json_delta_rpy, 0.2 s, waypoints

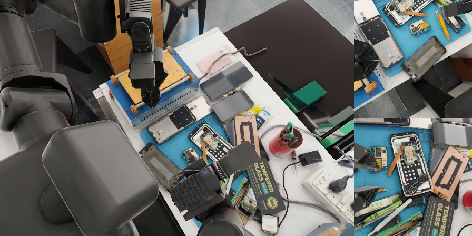R 276 -47 92, 30 16 -94, -2 -98 -18, 30. L 246 184 161, -14 -25 -96, -87 49 0, 0. Camera 136 -122 791, 21 33 -92, 85 -53 0

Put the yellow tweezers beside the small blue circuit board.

{"right": {"position": {"x": -6.8, "y": -3.0, "z": -7.0}, "rotation": {"roll": -1.7, "pitch": 1.4, "yaw": 0.0}}, "left": {"position": {"x": -8.7, "y": -9.7, "z": -8.3}, "rotation": {"roll": 1.0, "pitch": 0.6, "yaw": -2.0}}}
